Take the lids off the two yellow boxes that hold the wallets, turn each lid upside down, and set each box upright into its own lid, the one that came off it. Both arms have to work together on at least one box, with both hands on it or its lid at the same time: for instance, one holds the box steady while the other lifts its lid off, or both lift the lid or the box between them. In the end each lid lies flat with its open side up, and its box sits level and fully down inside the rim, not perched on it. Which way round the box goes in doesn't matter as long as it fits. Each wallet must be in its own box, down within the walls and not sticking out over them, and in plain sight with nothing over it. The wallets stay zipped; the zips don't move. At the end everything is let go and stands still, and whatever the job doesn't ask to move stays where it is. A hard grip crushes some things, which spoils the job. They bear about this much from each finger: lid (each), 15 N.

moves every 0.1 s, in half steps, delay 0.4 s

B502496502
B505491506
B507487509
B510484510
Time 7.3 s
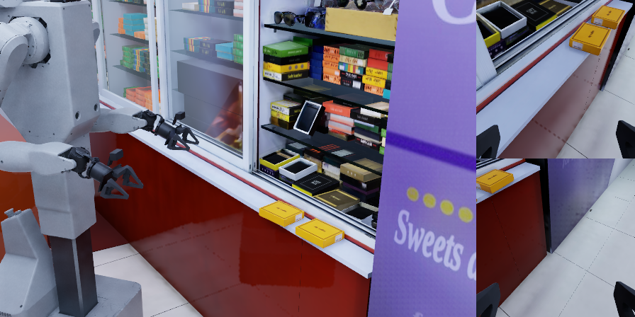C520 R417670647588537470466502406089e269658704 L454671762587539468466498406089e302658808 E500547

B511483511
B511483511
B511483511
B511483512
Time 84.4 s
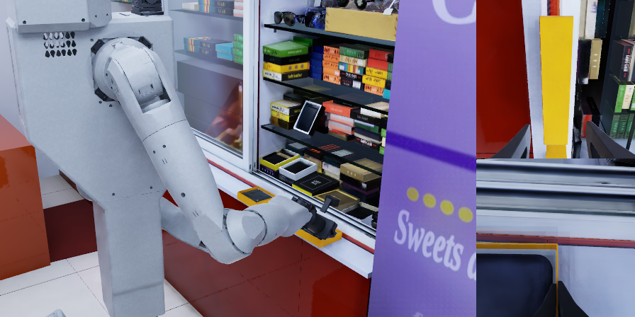C520 R578712653562563546560500420001e490653537 L524714681580500560500400501042e382667655 E500547

hold
hold
hold
hold
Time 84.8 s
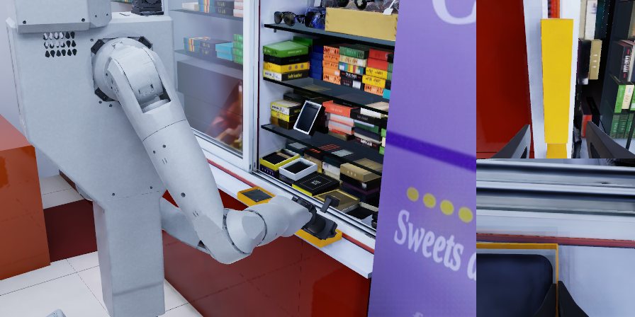C520 R578712652562563547560500420001e490653537 L523714681580500560500400501042e381667655 E500547

R500488500
R501476498
R500452500502498501500
R506428501503500504500
R502414514505502507500
R501402530507502508500
R486418551508502511500
R470440565507500513500e493516546
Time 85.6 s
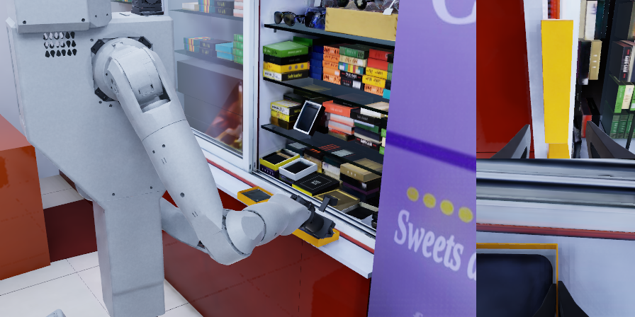C520 R575710651559567546561500421002e490652535 L523714681580500561500400501042e381667655 E500547

R471456562509500509500
R466468563509500509500
R462478562506502510500
R459480564506502510500
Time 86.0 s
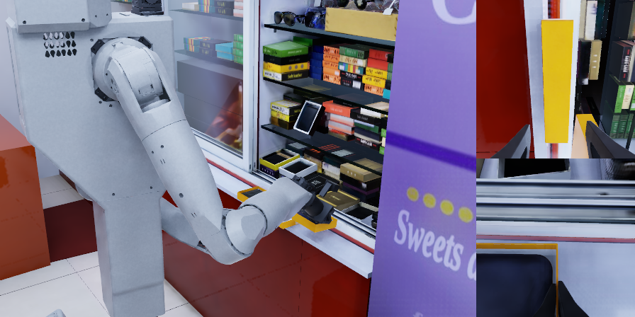C520 R573699654554572544559505419002e490652536 L522714681580500561500400501042e381667655 E500547

R458476571509500509500e497508546
R458478571507502508500e501506547
R469474563505502507500
R472474564506502505500
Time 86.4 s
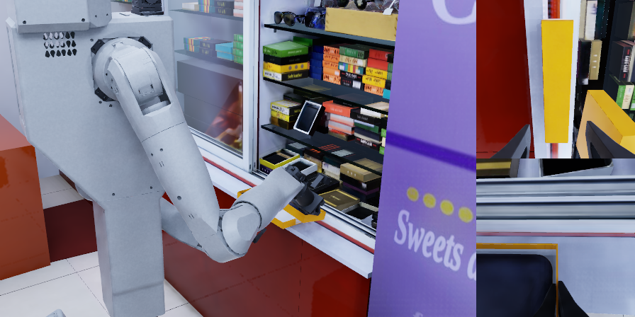C520 R564697664548576545559511420002e487656544 L522714681580500561500400501042e381667655 E500547

R479476555508502502500
R485480544506502501500
R489482535
R498484526
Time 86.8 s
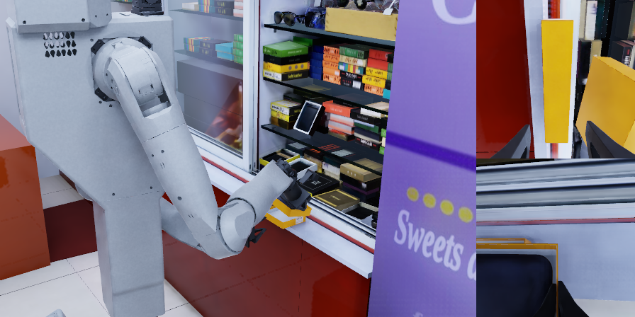C520 R554698675542579545557516419002e485658552 L522714681580500561500400501042e381667655 E500547

R501484525e513494509
R503486521505502498500e515494505
R506482519505502498500
R511482514506502496500
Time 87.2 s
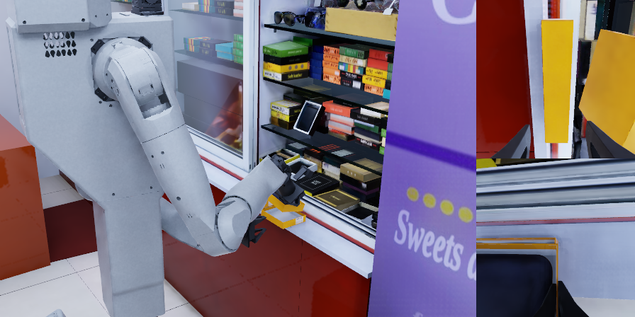C520 R550698681540579546557518420001e483659558 L522714681580500561500400501042e381667655 E500547

R510482516506502496500
R510484516504502496500
R513486515504502496500
R513482513506502496500
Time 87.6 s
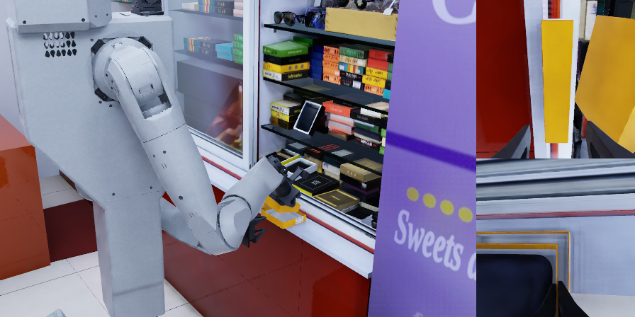C520 R546699683539580546557518420001e483659559 L522714681580500561500400501042e381667655 E500547

R513478511505502498500
R513478511
R513478511504502496500
R513478511504502496500
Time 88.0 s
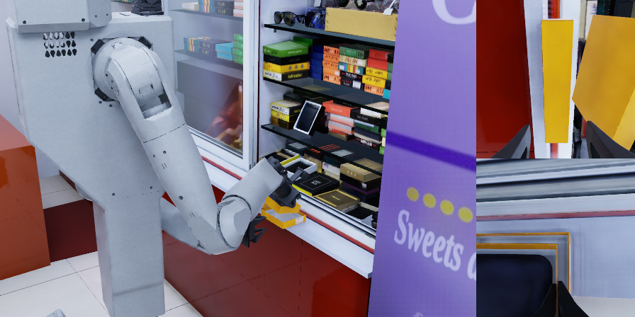C520 R547701684540580546557518420001e483659559 L522714681580500561500400501042e381667655 E500547

R513478511504502497500
R509482509
R504486506
R504494502
hold
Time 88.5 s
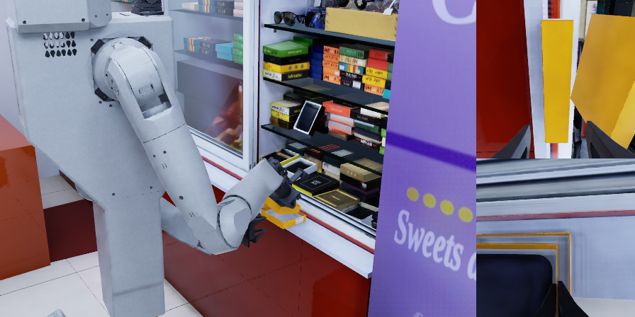C520 R547701684540579546557518420001e483659560 L522714681580500561500400501042e381667655 E500547

hold
hold
hold
hold
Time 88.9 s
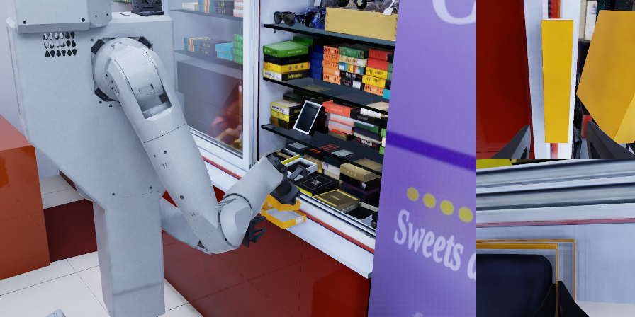C520 R547699685540579547557519420001e484659560 L522714681580500561500400501042e381667655 E500547

hold
R496512504503502499500
R491526509504504497500
R489536508
R487542504
R491532500
R499520497
R514510494e494504504
R527506491e499500502
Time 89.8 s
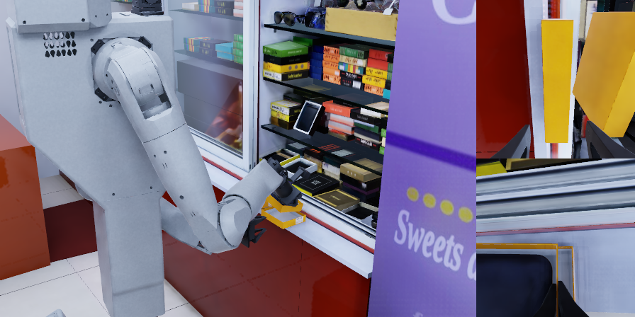C520 R548701687543577547555519419001e483659561 L522714681580500561500400501042e381667655 E500547

R530506490
R524506492
R517502493
R511506492500500496500
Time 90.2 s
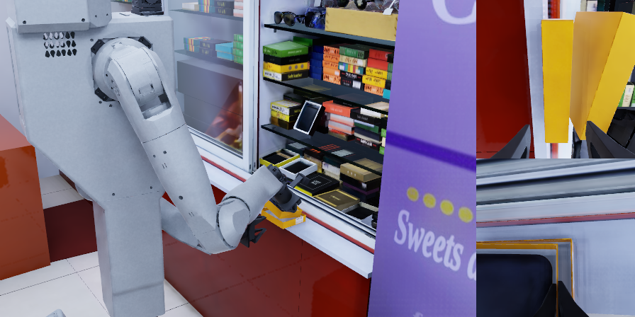C520 R549706686543577547555519419001e482659561 L522714681580500561500400501042e381667655 E500547

R508508493502500492500
R506510492499502488500
R501512489497502487500
R495512493498502486500
